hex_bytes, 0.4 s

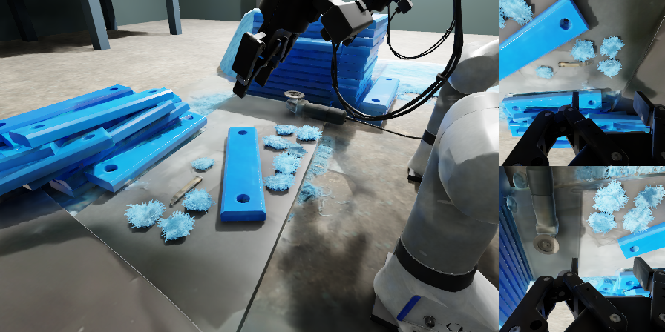R 324 151 1005, -38 90 22, -47 2 -88, 66. L 2 141 476, -39 89 25, -52 1 -85, 65. Camera 501, 0 54 84, 100 0 0

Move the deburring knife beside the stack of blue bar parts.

69DC57ABD74990047079E8D18099B67EA8D46F9EF6
